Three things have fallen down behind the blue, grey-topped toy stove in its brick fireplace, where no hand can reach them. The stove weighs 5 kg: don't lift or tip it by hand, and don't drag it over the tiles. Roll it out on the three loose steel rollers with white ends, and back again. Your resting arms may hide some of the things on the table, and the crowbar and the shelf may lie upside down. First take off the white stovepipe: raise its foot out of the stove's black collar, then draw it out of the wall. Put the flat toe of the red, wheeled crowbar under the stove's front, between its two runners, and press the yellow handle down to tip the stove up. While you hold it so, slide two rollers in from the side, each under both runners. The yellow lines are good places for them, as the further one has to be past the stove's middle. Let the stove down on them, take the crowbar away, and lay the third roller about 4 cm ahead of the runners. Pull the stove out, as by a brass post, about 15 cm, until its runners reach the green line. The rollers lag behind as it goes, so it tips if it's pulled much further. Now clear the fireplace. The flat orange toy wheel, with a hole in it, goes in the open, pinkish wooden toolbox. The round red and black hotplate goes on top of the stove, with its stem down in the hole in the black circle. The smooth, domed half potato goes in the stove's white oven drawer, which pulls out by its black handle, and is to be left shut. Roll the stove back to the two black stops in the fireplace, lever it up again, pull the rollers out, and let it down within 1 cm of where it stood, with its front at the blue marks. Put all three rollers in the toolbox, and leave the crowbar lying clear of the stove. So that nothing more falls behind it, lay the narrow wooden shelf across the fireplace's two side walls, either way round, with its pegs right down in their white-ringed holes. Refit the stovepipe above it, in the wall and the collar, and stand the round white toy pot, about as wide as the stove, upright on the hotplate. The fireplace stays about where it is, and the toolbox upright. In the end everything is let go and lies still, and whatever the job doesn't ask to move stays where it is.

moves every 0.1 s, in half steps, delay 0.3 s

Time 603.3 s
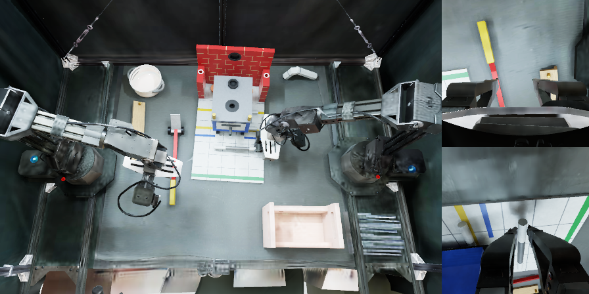C571 R536732328477597492495491401012 L456707303485599503598515485045

R487486512
R487486512
R487488512
R487488512
R487488512
R488488510
R487486512
R490490509
R493492508
R491490507
R491490507
R494492506
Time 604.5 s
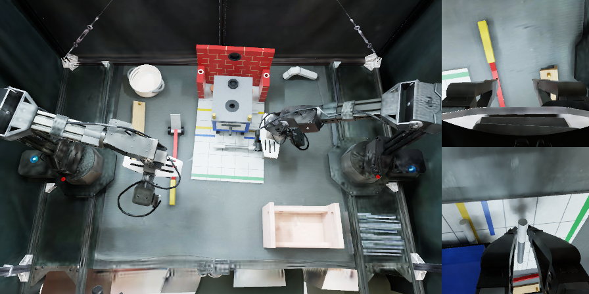C571 R535732328477597493494491401012 L456707303485599503598515485045

R491490507
R492492506
R493492508
R494492506
R493492508
R492492506
R489498507
R487502508501502504490
R485508512500502506490
R483510511500502506490
R485510512501504504490
R486510510
R488506509499504504490
R488502509
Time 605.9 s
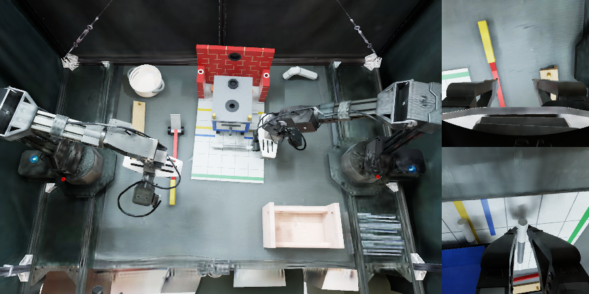C571 R533734329474596493494491401012 L456707303485599503598515485045

R490496509
R493496508
R493492508
R495494507
R493492508
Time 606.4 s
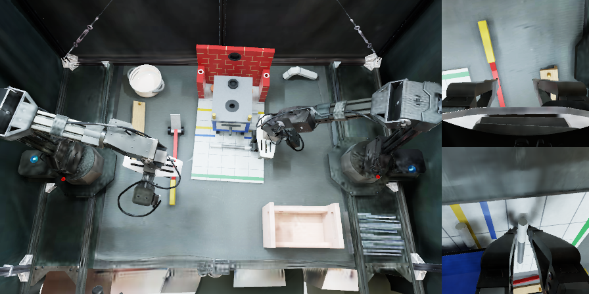C571 R532736329474596492493490401012 L456707303485599503598515485045

R494492506
R493492508
R492492506
R493494508
R494494506
R496494505
R494494504
R495494502
R496494505
R497496503
R494494504
R494494504
R495494502
R495494502
R495494502
R495494502501500503515 L499502502500500500489
R495494502501500503515 L500500500500500500489
R495494502501500503512 L500500500500500500493
R497496503
R497496501
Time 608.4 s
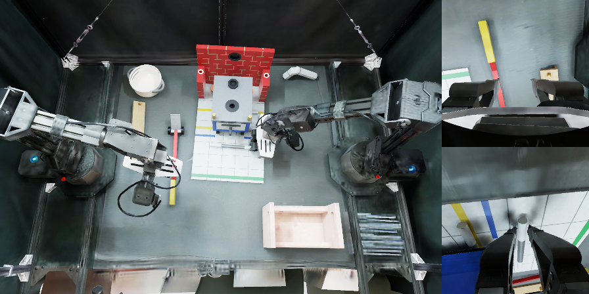C571 R532736330473596493493490401023 L457707303485599503598515485036

R497496501
R499496502
R497494503
hold
R497496503 L514502509501500503500
R497496501 L530504517
R501478503 L559500532
R501460504501500503500 L579494541
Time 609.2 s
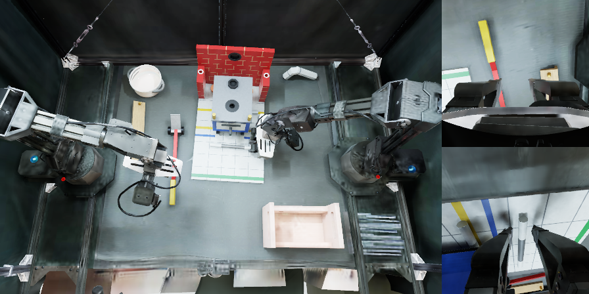C571 R531736330473596493493490401024 L457707303485599503598515485035

R506438506503498503500 L602488554508498496500
R510426508 L614488562513496494500
R527410518510486501500 L621486565519496490500
R543400528517472500500 L622488567519496488500
R574404550527454497500 L621492567522496487500
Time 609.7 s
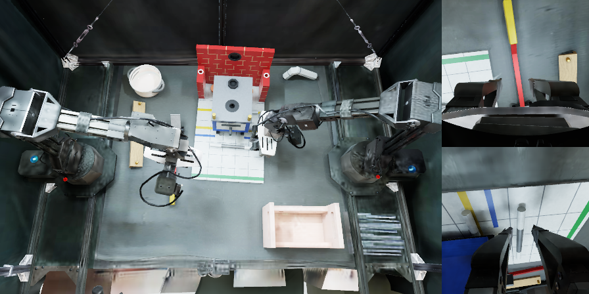C571 R532729330472596493494491401024 L472705311486599505598514487035

R592412563532444493500 L618494568522496485500
R603426573536438489500 L607504564520496486500
R607436575536436488500 L597510562521496484500
R598448569533442486500 L577520553517496487500
R590458562528448487500 L562528546515496488500
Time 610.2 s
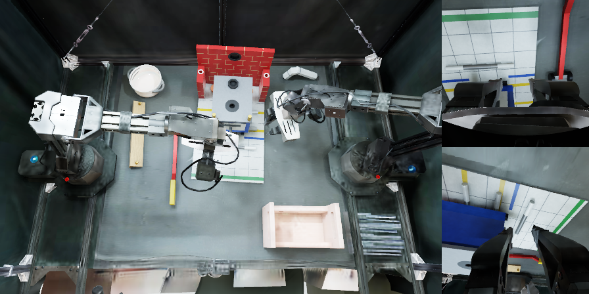C571 R547707341474597502531510405024 L501704326496598521599506491035

R573468552524454487500 L537532532509498493500
R560470547521460488500 L520534526506498494500
R541478534517468489500 L508524518
R528480527515474493500 L500518511
R514488515510484495500 L498512506
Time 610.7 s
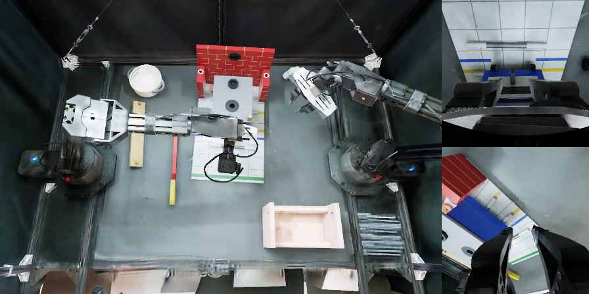C571 R563698353478597512566523428024 L512710334502596530600500493035

R505494510505494498500 L497506503
R502496505 L496506501
R501498504 L495504502
R500498506 L495502502
R500498506 L497502503
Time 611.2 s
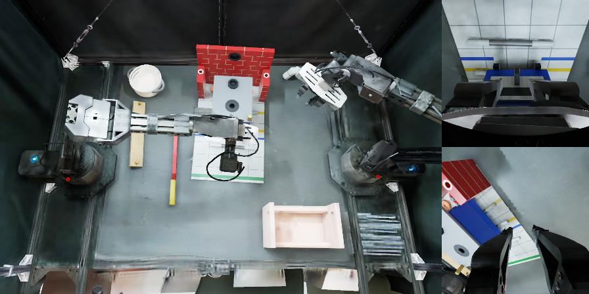C571 R568696356480597515576525440024 L513713336504595530600498494035

R500496506
R500498506 L497502501
R501498504 L497504503
R501498504 L495502502
R501498504 L497502503
R498496506 L497500503
R498496506 L497502501
R499498504
R501498504 L497510503
R499498504 L496518505501500503500
R500498506 L497530508
R500498506 L497536508501502503500
R499498504 L495534509
R501498504 L497530509
R499498504 L496524505
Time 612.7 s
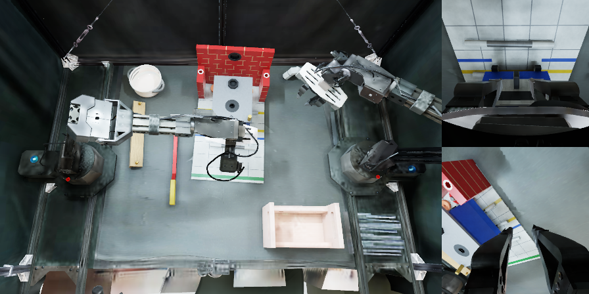C571 R568695356480597515576525440024 L513717337503595531600499493035

R499498504 L496516505
R500498506 L497510501
R499498504 L497506501
R500498506 L496504501
R499498504
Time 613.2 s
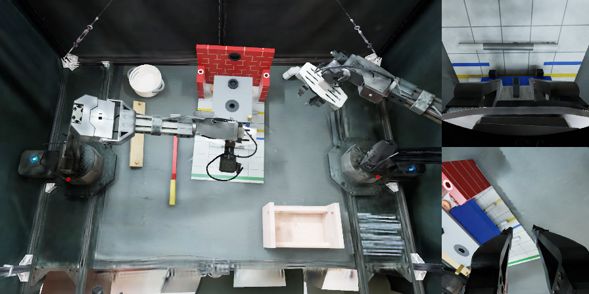C571 R568695356480597516576525440024 L513721338503595531600499493035

R499498504 L496504501
R499498504 L497502501
R499498504
R501498504 L497502501
R500498506 L496500501
R499498504
R500498506
R498498506
R499498504
R501498504
R501498504
R500498506 L499498502502500501466
R499498504 L502496501500500500466
R499498504 L502498501500500500480
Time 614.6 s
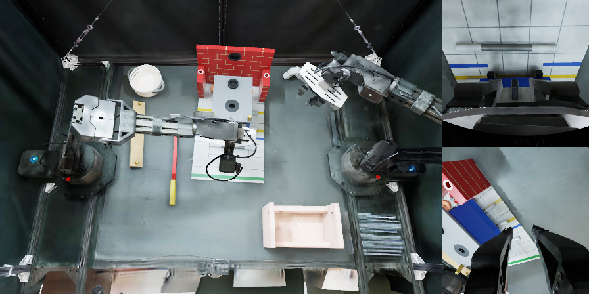C571 R568695356480597516576525440024 L513722338502595531600500493035

R499498504 L500498500500500500493
R501498504 L500498500500502500493
R499498504 L500498500502500501492
R499498504
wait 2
R501498504
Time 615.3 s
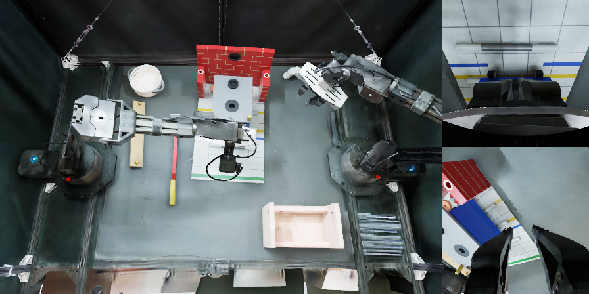C571 R568695356480597516576525440024 L513722338502595532600500493009

R499498504
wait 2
L503494492
L500494481500504500493
L502492475
L500490470
L501488468
L501488468499502497493
L501488468
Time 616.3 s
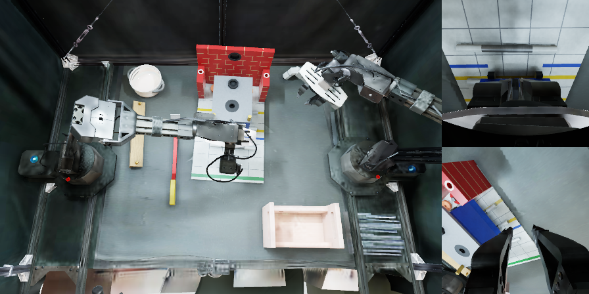C571 R568695357480597516576525441024 L513722336502595532600500494009

L501486467
L500488466
L500488466
L500488464
L500488464
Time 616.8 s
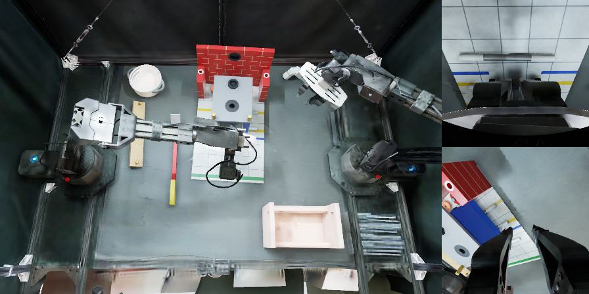C571 R568695357480597516576525441024 L512722332501595532600501494009

L500486464
L500486464
L500488464
L498488465
L499488468
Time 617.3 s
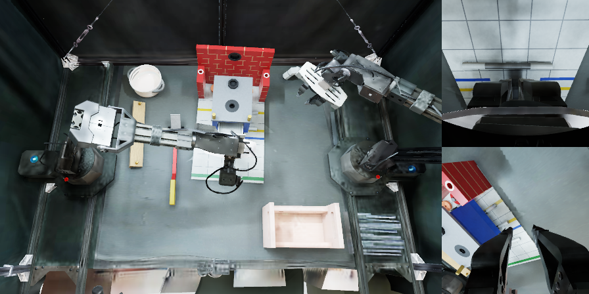C571 R568695357480597516576525441024 L512722328501595532600501494009

L500488466
L500490470
L500488477
L499488478
L500488483
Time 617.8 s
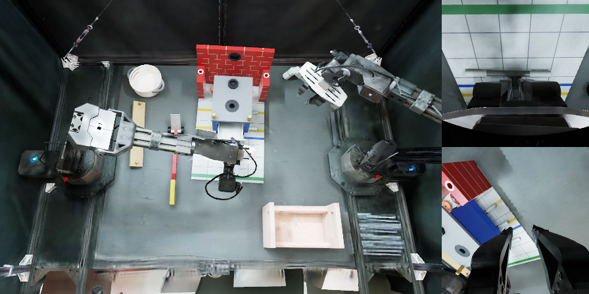C571 R568695357480597516576525441024 L512722324501595532600501494009

L500490487
L501488485
L501488485
L501488485
L501488485
L501488485
L501488485
L501488485
L501488485
L501488485
L501488485
L501488485
L499488485
L501490485
L501488485
L501488485497504497532
L501488485497502497532
L500490487497502497525
L501492492497502497506
L502490494
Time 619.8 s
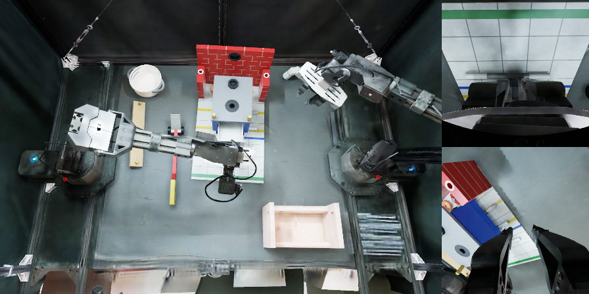C571 R568695357480597516576525441024 L512721322501595533600501493034

L502490494
L500492494
L502492494
L500492494
L500492494
L499492496
L503478491
L504466484
L506444479496502494500
L506426472496502492500
L495408490494502494500
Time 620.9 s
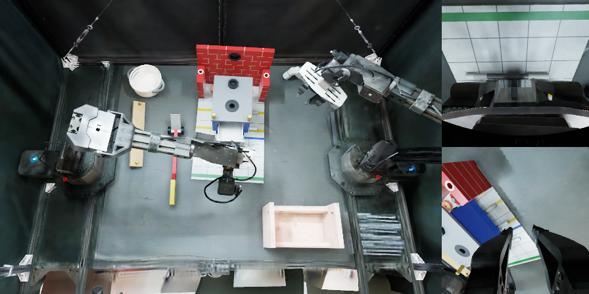C571 R568695357480597516576525441024 L511720322501594533600502493040

L487394508494502494500
L470396542493500495500
L459402572493498495500
L456418588493496495500
L456438588492498497500
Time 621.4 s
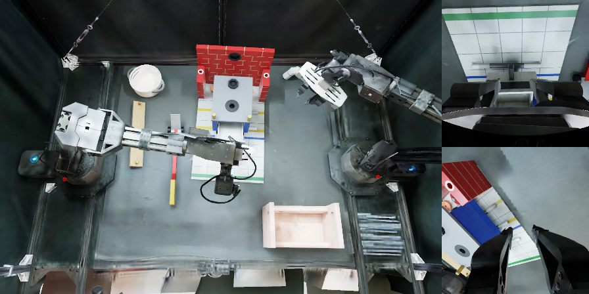C571 R568695357480597516576525441024 L509703321502595531600501491040

L462466576494498498500
L467484569494498498500
L478506549
L487522536
L493526519
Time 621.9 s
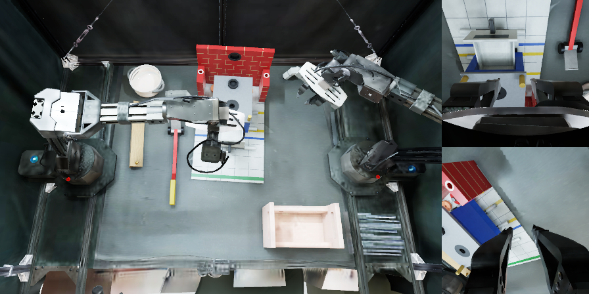C571 R568695357480597516576525441024 L501691338503596529600500493040

L497522508
L499510502
L499504502
hold
hold
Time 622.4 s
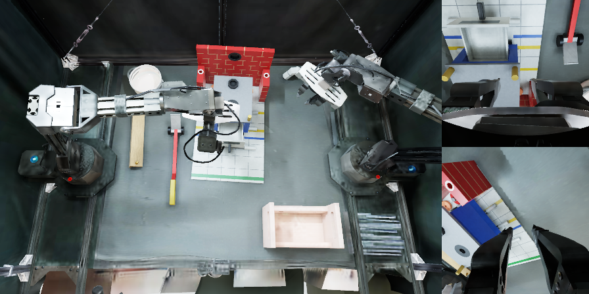C571 R568695357480597516576525441024 L499695344502596528600499493040

hold
hold
hold
hold
hold
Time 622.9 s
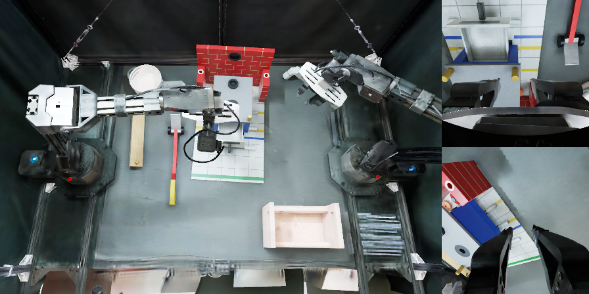C571 R568695357480597516576525441024 L499695344503596527600499493040

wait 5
L501514503497500501500
L502528505499502504500
L502538507
L504546508
L504548508
L502546507
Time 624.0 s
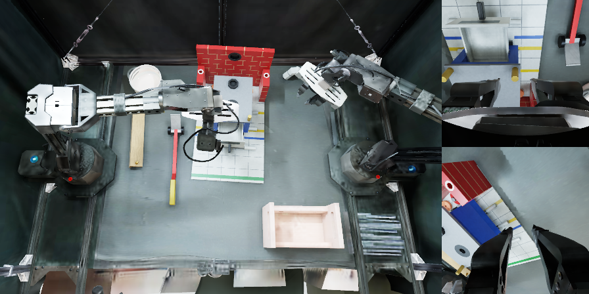C571 R568695357480597516576525441024 L499697344504596526600498492040

L500538506
L501530504498500506500
L502522501
L502518501
L503512499
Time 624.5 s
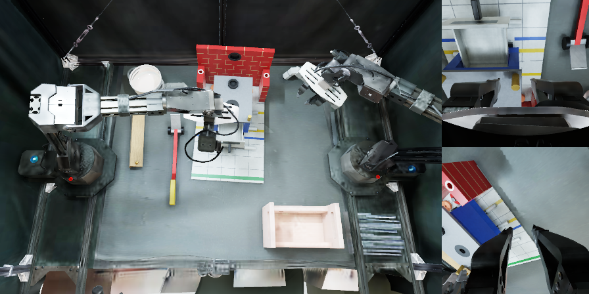C571 R568695357480597516576525441024 L499703346504597526600498492040

L503512499
L503510499
L503510499
L503510499
L504510501
L503510499
L504510499
L503510499
L503510499
L503510499
L503508499
L503510499
L503510499
L503510499501500503460
L503510499501500503460
L503510499501500503475
